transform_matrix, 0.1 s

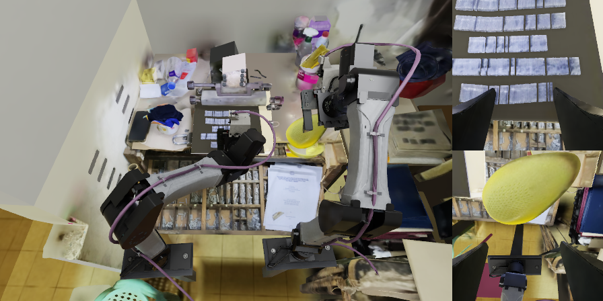R 273 -269 195, 47 0 -88, 2 -100 1, 87. L 336 -38 34, 89 -2 -45, -4 -100 -4, 71. Camera -118 6 745, 51 -2 -86, -5 -100 -1
right matrix: 0.884 0.018 0.467 0.273 0.019 -1.000 0.002 -0.269 0.467 0.007 -0.884 0.195; gripper: 0.087
left matrix: 0.449 -0.042 0.892 0.336 -0.055 -0.998 -0.020 -0.038 0.892 -0.040 -0.451 0.034; gripper: 0.071

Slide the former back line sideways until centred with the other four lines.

right matrix: 0.884 0.018 0.468 0.273 0.018 -1.000 0.003 -0.269 0.468 0.006 -0.884 0.195
left matrix: 0.483 -0.074 0.872 0.331 -0.089 -0.995 -0.035 -0.056 0.871 -0.061 -0.488 0.019
